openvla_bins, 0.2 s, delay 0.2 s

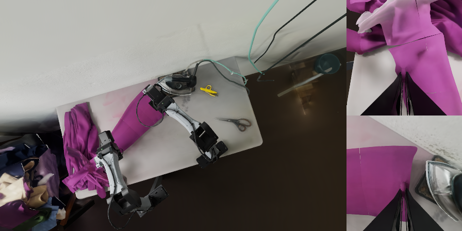R -105 -98 1160, -30 -19 94, 68 -73 6, 8. L -343 229 1124, -25 33 91, -56 -82 14, 8. Camera 1236, 0 -11 -99

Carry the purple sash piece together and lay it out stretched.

113 120 140 129 126 119 0 126 128 137 127 127 120 0
